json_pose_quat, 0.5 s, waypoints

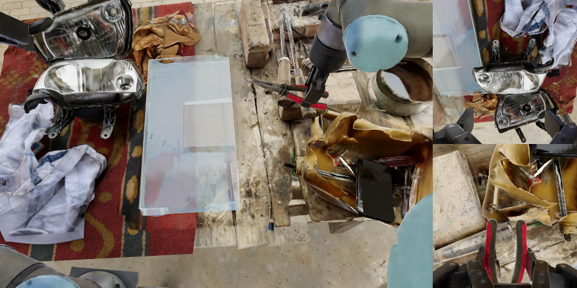R 490 -152 142, -10 12 -99, -97 20 12, 52. L 377 373 415, 46 3 -89, -2 100 2, 88. Camera 60 -1 754, 43 8 -90, 7 -100 -6
{"right": {"position": [0.490, -0.152, 0.142], "rotation": [0.002, 0.626, -0.776, -0.077], "gripper": 0.052}, "left": {"position": [0.377, 0.373, 0.415], "rotation": [0.238, -0.009, 0.971, 0.013], "gripper": 0.088}}

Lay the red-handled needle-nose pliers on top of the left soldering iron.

{"right": {"position": [0.559, -0.169, 0.124], "rotation": [0.002, 0.711, -0.697, -0.088], "gripper": 0.012}}
